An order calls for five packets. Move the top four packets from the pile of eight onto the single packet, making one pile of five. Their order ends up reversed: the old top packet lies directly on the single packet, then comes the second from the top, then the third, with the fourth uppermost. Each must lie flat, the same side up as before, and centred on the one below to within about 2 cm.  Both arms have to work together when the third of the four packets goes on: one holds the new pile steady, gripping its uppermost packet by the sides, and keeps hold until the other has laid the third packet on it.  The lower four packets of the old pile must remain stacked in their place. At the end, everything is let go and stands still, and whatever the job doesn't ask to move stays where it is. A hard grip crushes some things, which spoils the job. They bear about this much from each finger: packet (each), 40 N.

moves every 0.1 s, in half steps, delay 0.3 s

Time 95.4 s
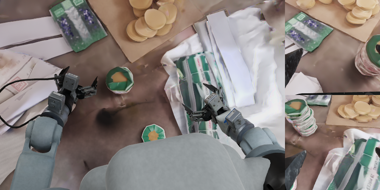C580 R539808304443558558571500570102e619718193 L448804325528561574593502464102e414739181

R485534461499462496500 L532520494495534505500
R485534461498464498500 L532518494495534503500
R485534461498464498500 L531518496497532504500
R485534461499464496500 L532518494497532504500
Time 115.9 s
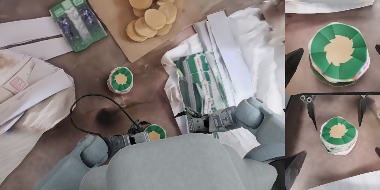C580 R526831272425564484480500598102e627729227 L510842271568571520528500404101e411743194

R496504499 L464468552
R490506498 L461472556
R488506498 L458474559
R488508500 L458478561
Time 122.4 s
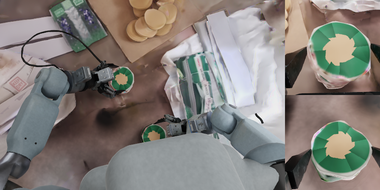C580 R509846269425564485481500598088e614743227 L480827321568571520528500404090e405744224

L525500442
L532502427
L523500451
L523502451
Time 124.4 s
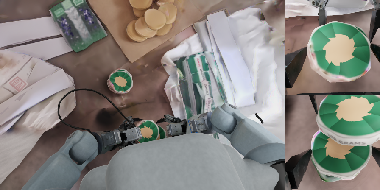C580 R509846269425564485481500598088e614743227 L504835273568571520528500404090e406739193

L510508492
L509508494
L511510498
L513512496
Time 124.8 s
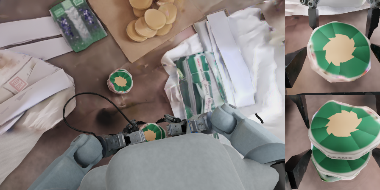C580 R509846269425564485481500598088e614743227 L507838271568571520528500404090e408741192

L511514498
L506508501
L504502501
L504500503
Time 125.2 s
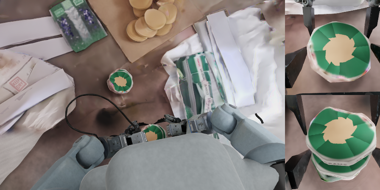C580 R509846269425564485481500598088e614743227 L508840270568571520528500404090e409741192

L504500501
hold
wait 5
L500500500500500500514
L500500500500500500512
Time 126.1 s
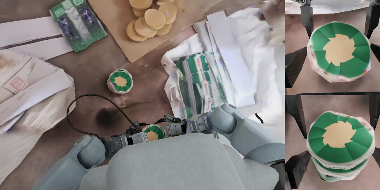C580 R509846269425564485481500598088e614743227 L509841270568571520528500404090e410742193

L500500500500500500510
hold
hold
hold
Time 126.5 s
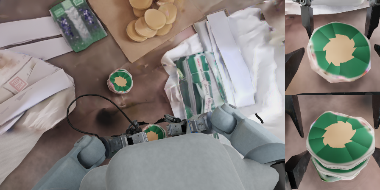C580 R509846269425564485481500598088e614743227 L509841270568571520528500404099e410742193

hold
L488480512
L476460522
L461460546
L459470557
L457478565
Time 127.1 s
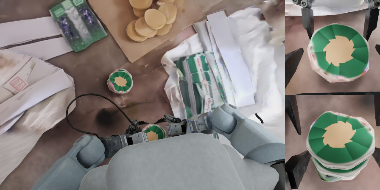C580 R509846269425564485481500598088e614743227 L508838271568570520528499404101e409741193

L470488543
L470494543
L465496548
L454494571
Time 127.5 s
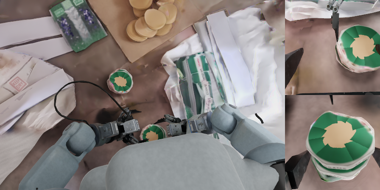C580 R509846269425564485481500598088e614743227 L502832280569570520528500404101e405740197

L468496549
L471498547
L470498553
L458498572
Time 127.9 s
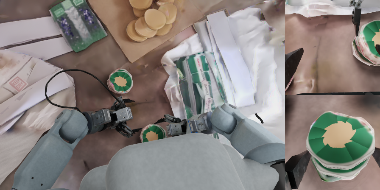C580 R509846269425564485481500598088e614743227 L495831291568571520528500404101e404741203

L470500551
L471500547
L468500553
L461500566
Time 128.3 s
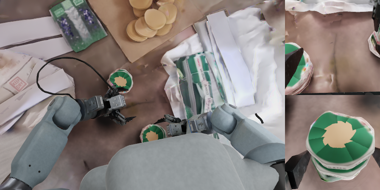C580 R509846269425564485481500598088e614743227 L489830301568571520528500404101e404743210

L470500549
L477502538
L477502534
L477500534
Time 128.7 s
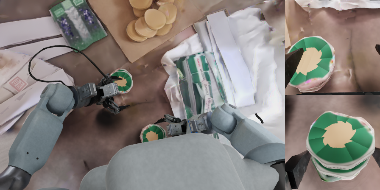C580 R509846269425564485481500598088e614743227 L484830311568571520528500404101e405744217

L481500527
L486500522
L489500516
L491500515
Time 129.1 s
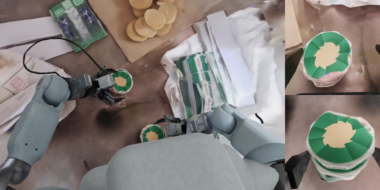C580 R509846269425564485481500598088e614743227 L480830317568571520528500404101e405744221

L491500515
L491500515
L489500514
L492500509
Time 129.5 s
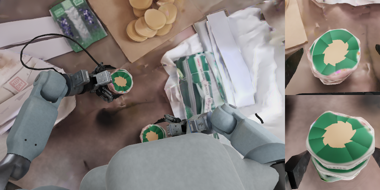C580 R509846269425564485481500598088e614743227 L478830321568571520528500404101e406744224

L495500503
hold
hold
hold
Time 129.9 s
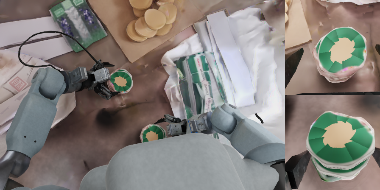C580 R509846269425564485481500598088e614743227 L477830323568571520528500404101e406744226

L505508495
L508514489
L508520491
L505520495
L502518498
L502516500
L502516500
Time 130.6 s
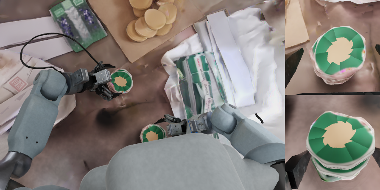C580 R509846269425564485481500598088e614743227 L478833322568570520528500404101e407745225

L502516500
L502512500
L500506500
hold
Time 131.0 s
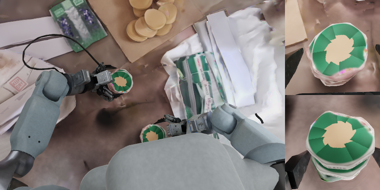C580 R509846269425564485481500598088e614743227 L478836322568570520528500404101e408746226

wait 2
L500500502500500502493
L500500500500500502493
L500500500500500500486
L500500500500500500486
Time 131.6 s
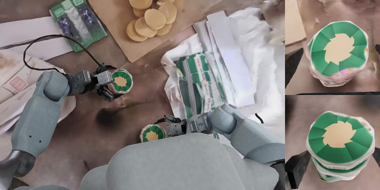C580 R509846269425564485481500598088e614743227 L478837322568571520528500404100e409746226

L500502500500500500486
L500500500500500500486
L500500500500500500493
L500500500500500500493
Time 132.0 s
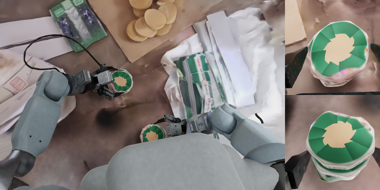C580 R509846269425564485481500598088e614743227 L478837322568571520528500404090e409746226

L503476494500500500493
L507452487
L508460491
L506482499
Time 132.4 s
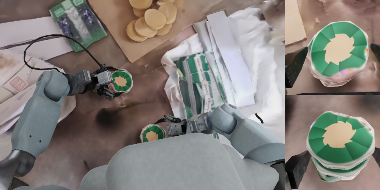C580 R509846269425564485481500598088e614743227 L478836321568571520528500404090e408746226

hold
hold
hold
L515500472
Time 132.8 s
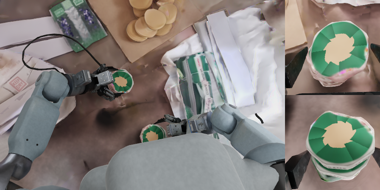C580 R509846269425564485481500598088e614743227 L479831320568571520528500404090e406745223

L528504446
L525504454
L525500454
L526494448
L536496429
L538494430
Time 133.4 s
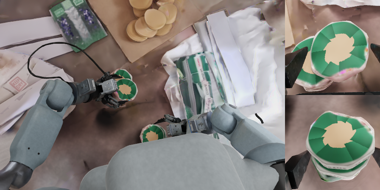C580 R509846269425564485481500598088e614743227 L483832313568571520528500404090e406744218

L538494430
L538494430
L540494428
L540494430
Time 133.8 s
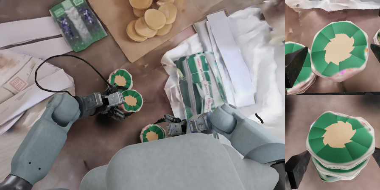C580 R509846269425564485481500598088e614743227 L489831301567571520529500404090e405743209

L540496430
L540500430
L539502434
L535502443
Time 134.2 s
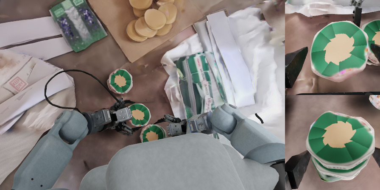C580 R509846269425564485481500598088e614743227 L496831288567571521529500404090e404741201

L526502460
L522506470
L521510477
L522508478
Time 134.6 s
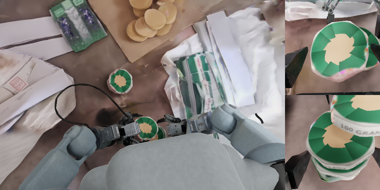C580 R509846269425564485481500598088e614743227 L503831276568571520528500404090e405739194

L517508483
L515506486
L508504491
L507506493
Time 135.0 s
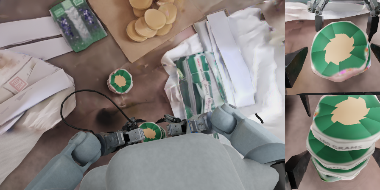C580 R509846269425564485481500598088e614743227 L506833272567571520528500404090e406739192

L509510496
L513512496
L511510498
L506504499
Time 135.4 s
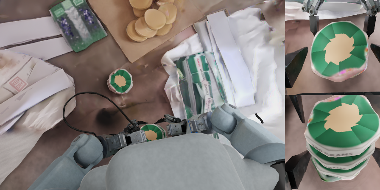C580 R509846269425564485481500598088e614743227 L507835271567571520528500404090e407740192

hold
hold
hold
hold
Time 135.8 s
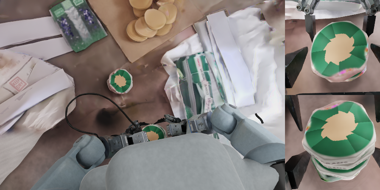C580 R509846269425564485481500598088e613743227 L509836270568571520528500404090e409741192

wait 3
R500500500500498500514 L502500502500500500514
R500500500500498500514 L500500502500500500512
R500502500500500500511 L500500500500500500510
R502502500
hold
hold
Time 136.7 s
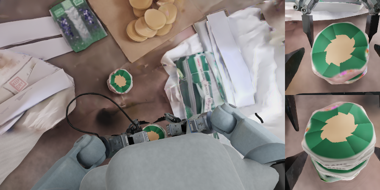C580 R509846269425564485480500598099e614743227 L509836270568571520528500404099e409741192

hold
R520480504 L489478496
R539460507 L479456494
R554430514 L465426493
R552408514 L455406490
R531436510 L471436493
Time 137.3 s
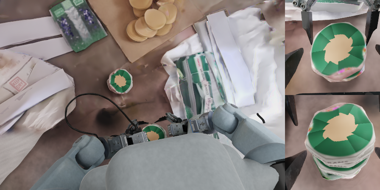C580 R511843269425564484480501598100e616741227 L508834270568571520528500404101e407739191

R507474503 L494474499
R498496498 L502496498
hold
hold
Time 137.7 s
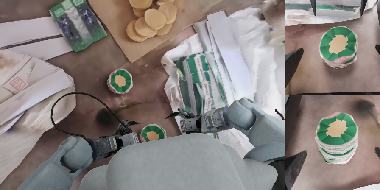C580 R520831271425564485480500598100e625732226 L501821268568571520528500404101e399731188

hold
hold
hold
hold
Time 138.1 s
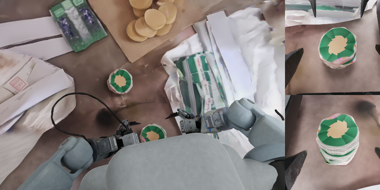C580 R519831271425564485480500598100e625732226 L502821268568571520528500404101e399730188

hold
hold
hold
hold
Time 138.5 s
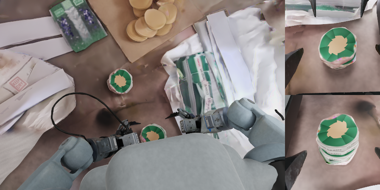C580 R520831271425564485480500598100e625732226 L502821268568571520528500404101e399730188

hold
hold
hold
hold
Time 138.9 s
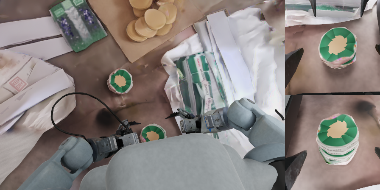C580 R520831271425564485480500598100e625732226 L501821268568571520528500404101e399730188

done
